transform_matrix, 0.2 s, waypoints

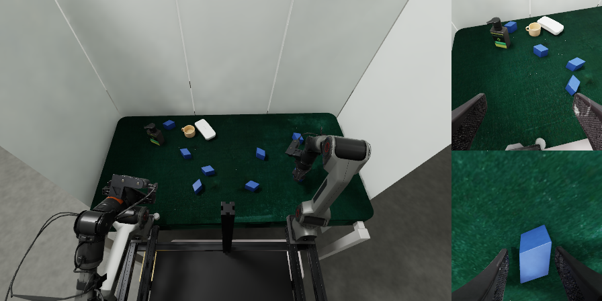R 241 -345 34, -2 0 -100, 83 -55 -2, 53. L 86 279 246, 79 -12 -61, -17 -98 -4, 100. Camera -242 -12 941, 56 0 -83, 0 -100 0
right matrix: 0.552 0.834 -0.020 0.241 0.834 -0.552 -0.001 -0.345 -0.012 -0.016 -1.000 0.034; gripper: 0.053
left matrix: 0.593 -0.173 0.786 0.086 -0.134 -0.984 -0.116 0.279 0.794 -0.037 -0.607 0.246; gripper: 0.100

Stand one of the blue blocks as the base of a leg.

right matrix: 0.559 0.829 -0.012 0.241 0.829 -0.559 -0.004 -0.347 -0.010 -0.008 -1.000 0.025; gripper: 0.044
